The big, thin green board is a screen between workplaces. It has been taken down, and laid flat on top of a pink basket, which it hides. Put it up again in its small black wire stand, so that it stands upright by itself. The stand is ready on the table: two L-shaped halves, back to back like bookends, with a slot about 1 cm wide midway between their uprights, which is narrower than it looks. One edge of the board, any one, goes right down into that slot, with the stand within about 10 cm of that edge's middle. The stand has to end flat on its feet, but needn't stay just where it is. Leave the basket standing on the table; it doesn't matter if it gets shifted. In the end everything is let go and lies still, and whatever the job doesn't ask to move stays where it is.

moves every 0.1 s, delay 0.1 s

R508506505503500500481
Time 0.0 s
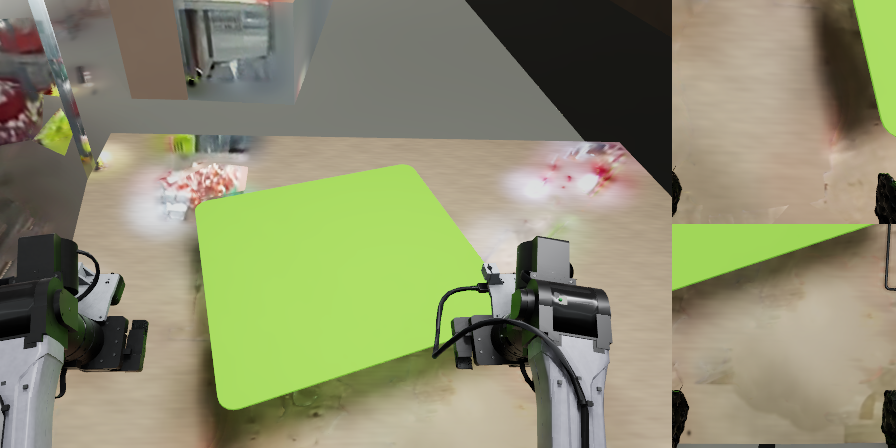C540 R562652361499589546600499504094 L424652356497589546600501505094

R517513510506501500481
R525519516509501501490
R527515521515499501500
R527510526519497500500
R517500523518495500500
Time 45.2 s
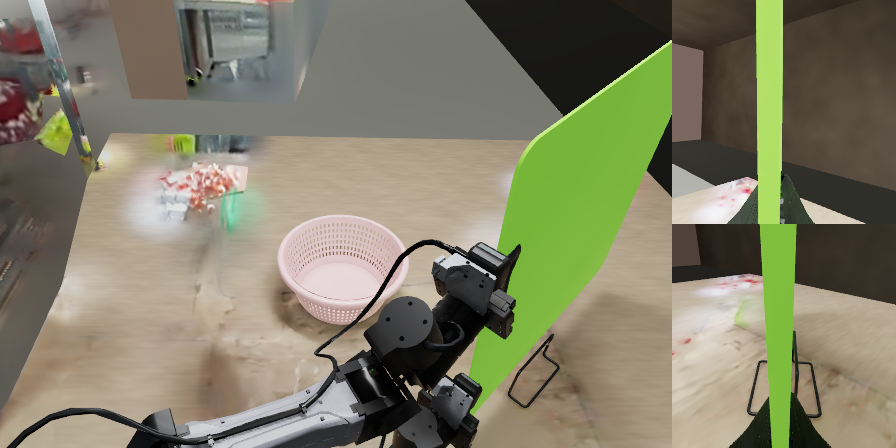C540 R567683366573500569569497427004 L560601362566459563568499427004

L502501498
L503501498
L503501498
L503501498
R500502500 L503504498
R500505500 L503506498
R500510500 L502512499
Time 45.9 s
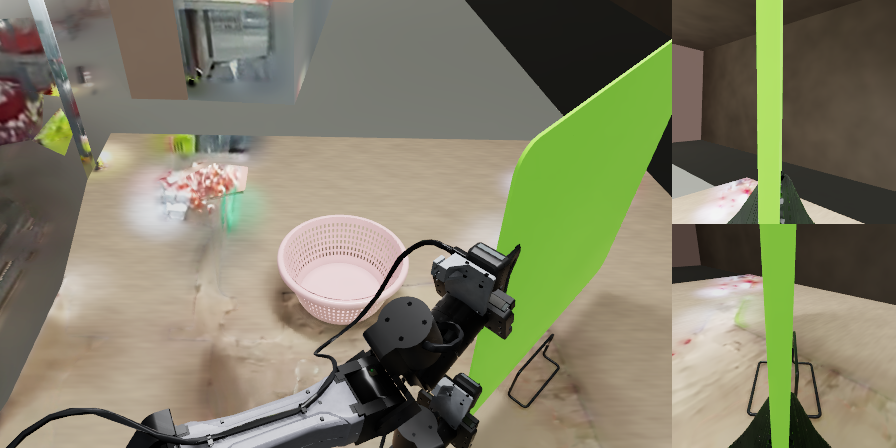C540 R567683366573500569569497427004 L560601362566459563568499427004

R500514500 L502516499
R501519501500500501496 L505520503501500500496
R501519503499501502496 L507521506500501501496
R501516502 L508517507
R502515502 L508516509499501501496
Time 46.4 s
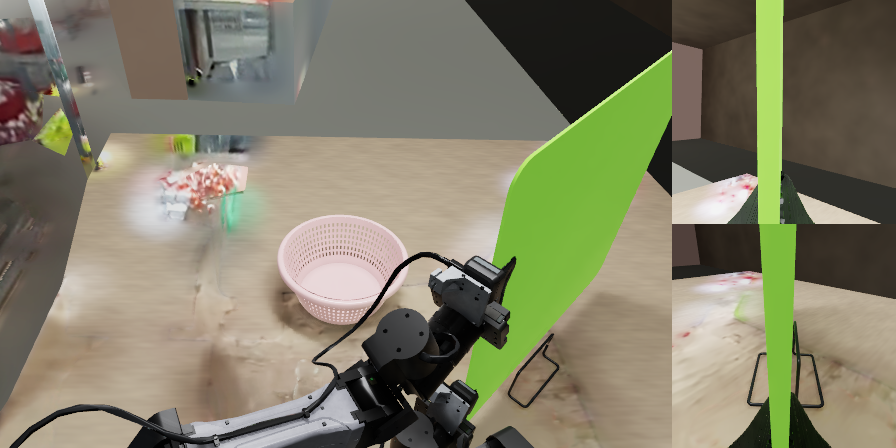C540 R566688367573500569569498427004 L560606363567460563568499427004

R502515502498501502496 L509516509
R502515502498501502496 L508516510
R502513502497501502496 L507515510
R502514503497501502496 L507515511499500500496
R502514503497501501496 L507515511
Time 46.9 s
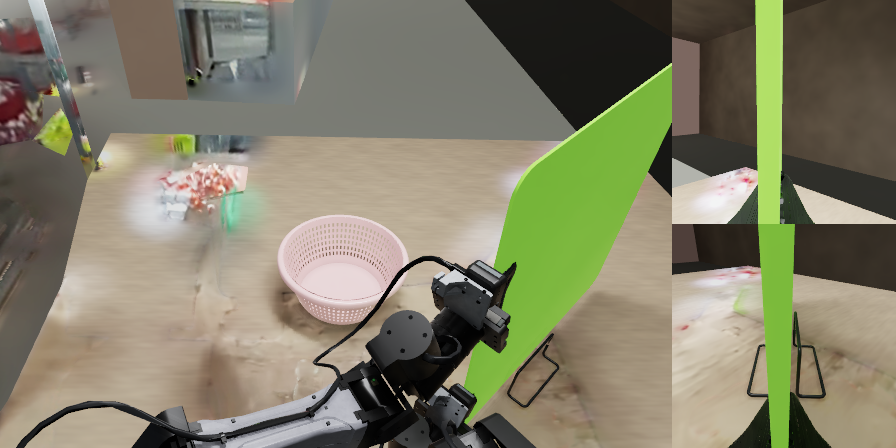C540 R567692367573502568568498427004 L562610364568462562567500426004

R502514503497501501496 L507515511
R502512503 L505514511
R501509503 L505510509
R501506503 L504508507
R501505503 L504507506
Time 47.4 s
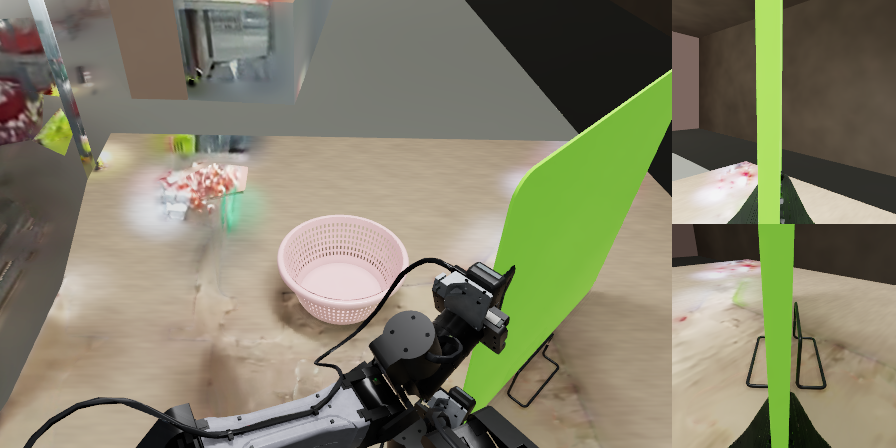C540 R567695367573503568568498427004 L563613365569464563567499426004

R501504503 L504505505
R501503503 L504505505
R501503503 L504505505
R501502502 L503504505
R501502502 L503504505
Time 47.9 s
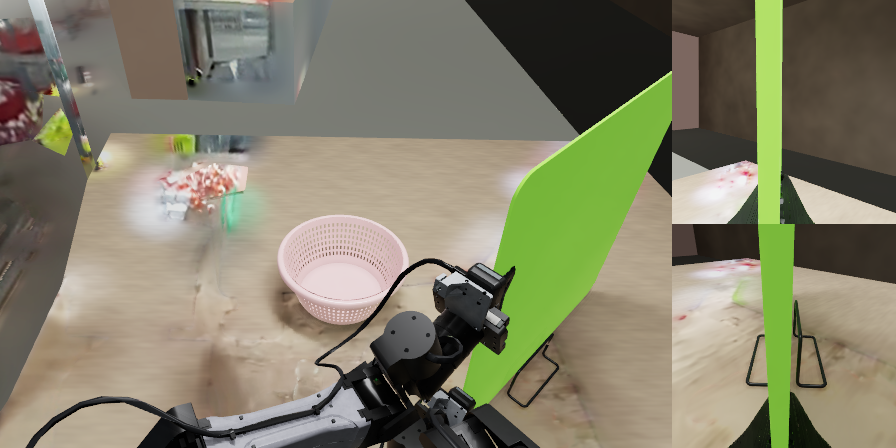C540 R567696367573504568568498427004 L563614366569464563567499426004

R500502501 L503504504
R500502501 L503504504
R500502500 L503504504
R500502500 L503504504
R500502500 L503504504
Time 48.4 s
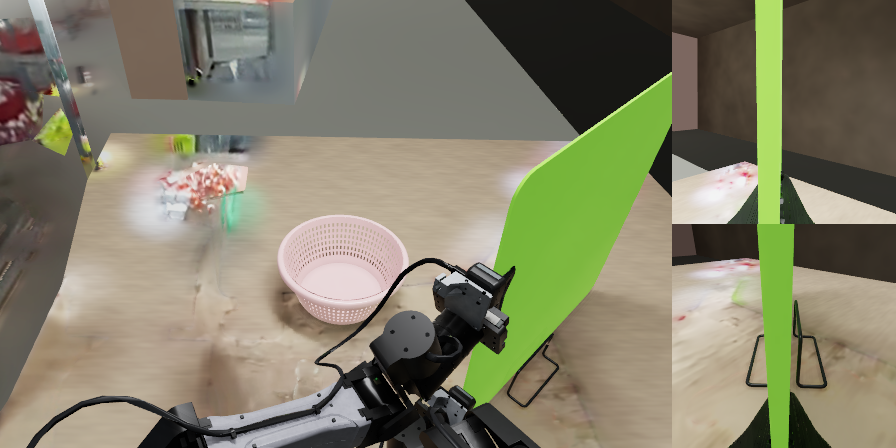C540 R567696368573504568568498427004 L563614366569464562567499426004

R500502500 L503504504
L503504504
L502504504
L502504504
L503504504
R500502499499499500540 L503504504500499499540
R500502499499500500540 L503504504500499499540
R500503498499499500540 L500499503500499496540
R500504496498499499518 L491474499502499488519
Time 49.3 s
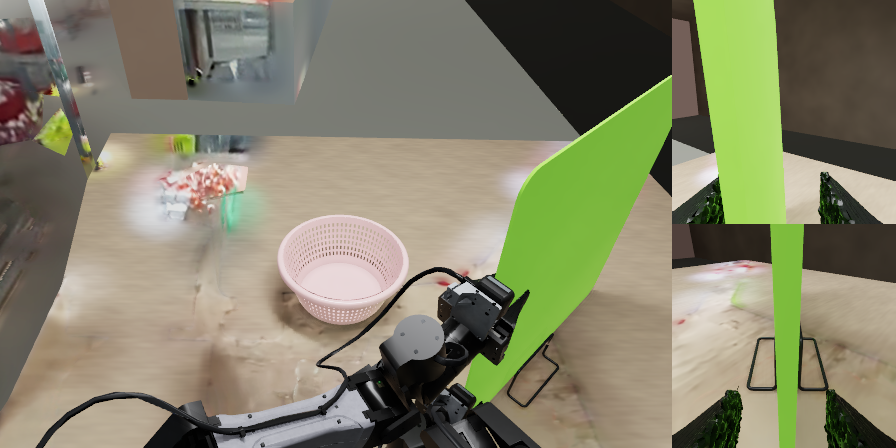C540 R567695369574503567567499426046 L567625367573474563566506425046

R500504496498499499511 L484455496505499483511
R500504496 L483452495505499483500
R501504496 L484453495505499483500
R501504497 L485456495505499485500
R501503498 L486461495505499487500
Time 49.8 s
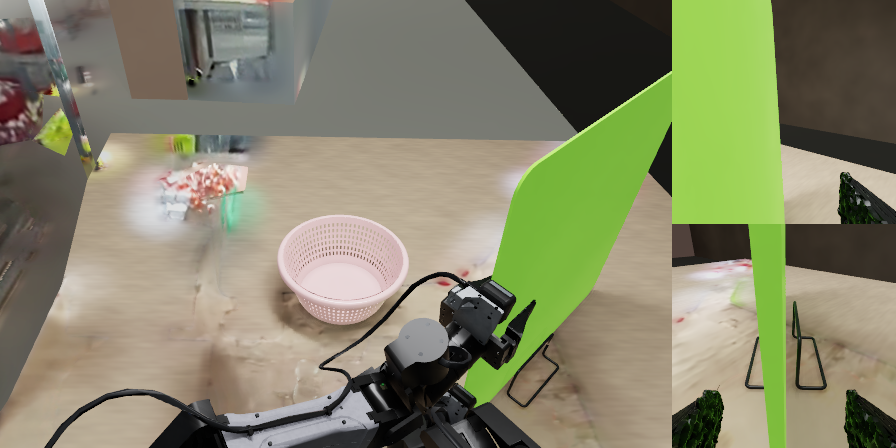C540 R567696368574504567567498426060 L568625368573474563566504425060

R493499493499497500524 L481468489503499492524
R486497487498494501524 L477475483500499497524
R477494478498489502512 L471482475497499501513
R473495474497488502500 L471496471494500506500
R482502478494492499500 L484514479492500510500
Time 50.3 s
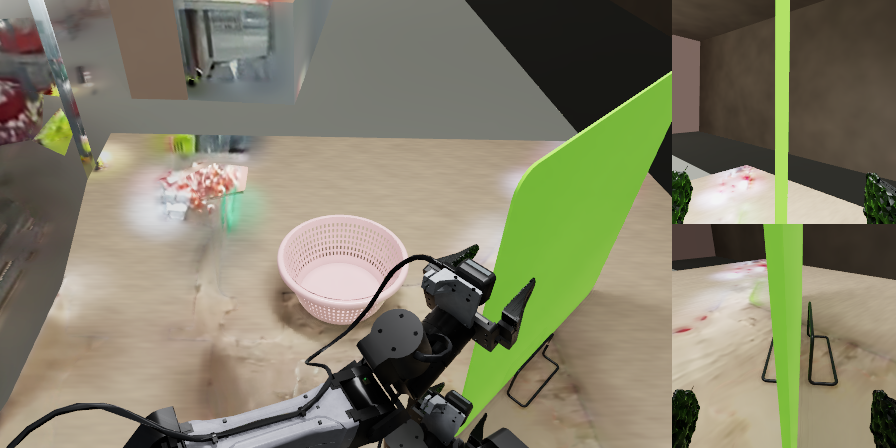C540 R561692364566504575575502434084 L557608363568462563568498426084

R487507479492495497500 L494526481491501513500
R491510479491497495500 L500535485490501516500
R490508478492497496500 L501541487489501517500
R496507482494499496500 L502536490491501515500
R497497483494502495500 L499522488493501512500
